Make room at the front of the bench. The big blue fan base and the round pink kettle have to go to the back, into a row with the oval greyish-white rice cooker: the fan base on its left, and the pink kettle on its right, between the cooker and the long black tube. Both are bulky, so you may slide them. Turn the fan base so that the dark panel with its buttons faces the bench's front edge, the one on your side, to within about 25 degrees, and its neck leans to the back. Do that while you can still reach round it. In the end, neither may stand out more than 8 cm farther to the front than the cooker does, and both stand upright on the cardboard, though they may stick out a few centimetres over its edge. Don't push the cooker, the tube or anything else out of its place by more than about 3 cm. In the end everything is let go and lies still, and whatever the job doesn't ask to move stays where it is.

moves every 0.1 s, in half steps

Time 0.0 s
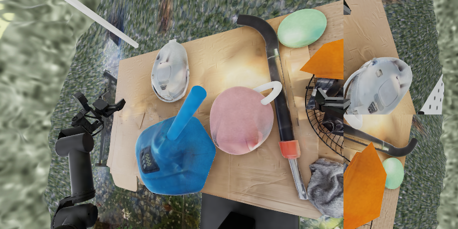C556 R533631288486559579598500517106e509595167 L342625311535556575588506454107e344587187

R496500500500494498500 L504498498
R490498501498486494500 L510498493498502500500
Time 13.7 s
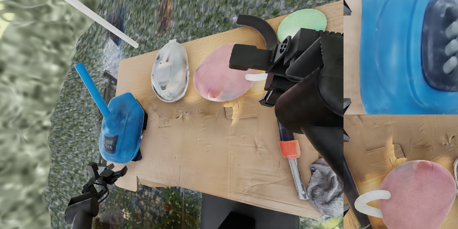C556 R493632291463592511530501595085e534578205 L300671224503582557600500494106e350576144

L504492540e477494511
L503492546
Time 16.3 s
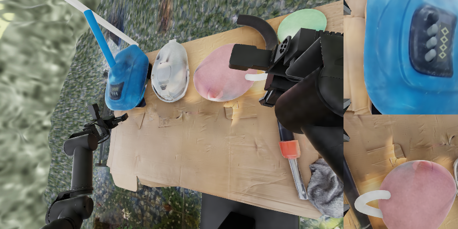C556 R493632291463592511530501595085e534578205 L307659293503581558600500494106e340584191

L485424423
L489440447
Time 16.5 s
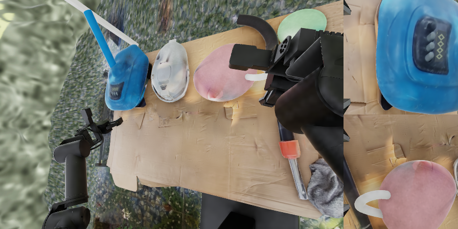C556 R493632291463592511530501595085e534578205 L306653288503582558600500494106e339583184

L492462462
L497486480
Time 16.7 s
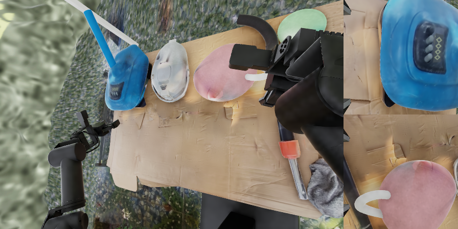C556 R493632291463592511530501595085e534578205 L305648284503582558600501494106e338582180

L497498490
L500502494
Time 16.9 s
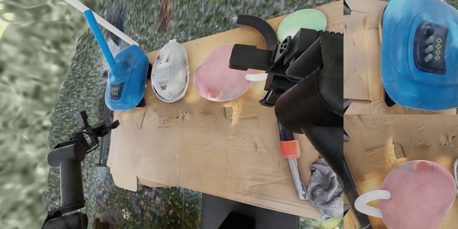C556 R493632291463592511530501595085e534578205 L305648284503582558600501494106e338582180

L500502496
hold
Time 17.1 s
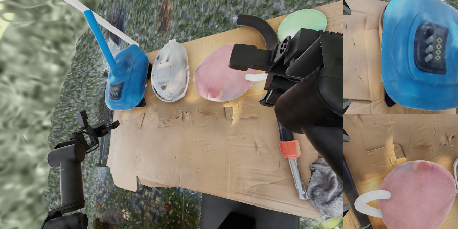C556 R493632291463592511530501595085e534578205 L305648284503582557600501494106e338582179

hold
hold
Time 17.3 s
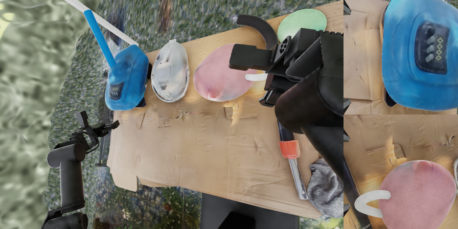C556 R493632291463592511530501595085e534578205 L305648284503582557600501494106e338582179

hold
hold
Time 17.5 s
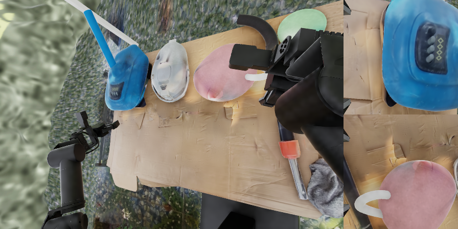C556 R493632291463592511530501595085e534578205 L305648283503582557600501494106e338582179

hold
hold
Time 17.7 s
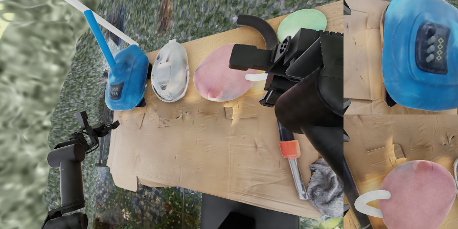C556 R493632291463592511530501595085e534578205 L305648283503582557600501494106e338582179

hold
hold
